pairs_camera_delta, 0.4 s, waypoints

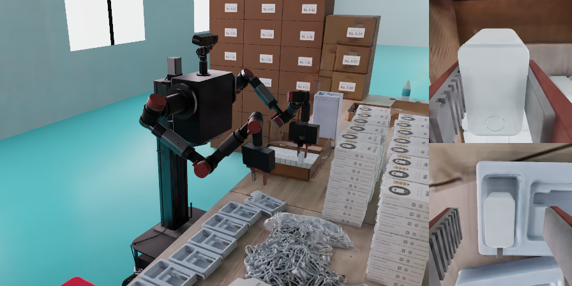R 194 161 1746, 9 89 45, 73 25 -63, 49. L 437 57 2011, 0 94 34, -88 -16 45, 28. Base. Camera 859, 0 -94 -34

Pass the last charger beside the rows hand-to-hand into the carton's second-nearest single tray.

R: position x=+20 y=-32 z=+13 rotation rx=+14.3 ry=+2.1 rz=-10.9 grip=-1 | L: position x=-18 y=-26 z=-34 rotation rx=-12.4 ry=-2.2 rz=+7.5 grip=-28 | base forward=+0 left=+0 turn_left=+0.0
